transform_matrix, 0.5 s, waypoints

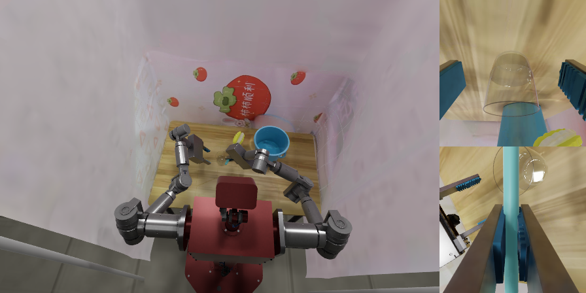R 429 15 176, 29 50 -82, -41 -70 -58, 7. L 480 137 87, 7 -54 -84, 99 13 0, 74. Camera -157 31 1303, 51 3 -86, 6 -100 0
right matrix: 0.862 -0.413 0.294 0.429 -0.507 -0.703 0.499 0.015 0.001 -0.579 -0.815 0.176; gripper: 0.007
left matrix: -0.113 0.991 0.072 0.480 0.831 0.134 -0.540 0.137 -0.545 -0.001 -0.838 0.087; gripper: 0.074

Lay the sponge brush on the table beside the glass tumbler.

right matrix: 0.944 -0.099 0.314 0.406 -0.189 -0.944 0.271 -0.016 0.270 -0.316 -0.910 0.070; gripper: 0.000
left matrix: -0.114 0.991 0.071 0.480 0.831 0.134 -0.540 0.137 -0.545 -0.003 -0.839 0.087
